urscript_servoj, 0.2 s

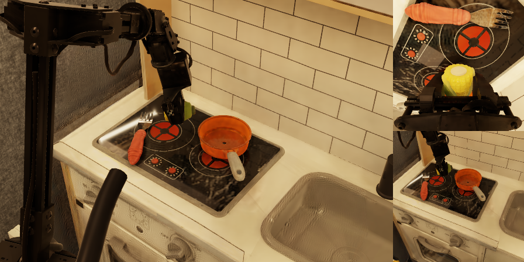R joints 23 23 2 -12 60 80, 358 114 67, 13 -16 -98, 79 61 1, 34. Camera -141 -328 564, 60 48 -63, 63 -78 0
servoj([0.3949, 0.4094, 0.0420, -0.2122, 1.0395, 1.4018])
rq_move(88)

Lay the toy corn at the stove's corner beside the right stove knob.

servoj([0.3787, 0.3994, 0.0292, -0.1961, 1.0599, 1.3917])
rq_move(155)
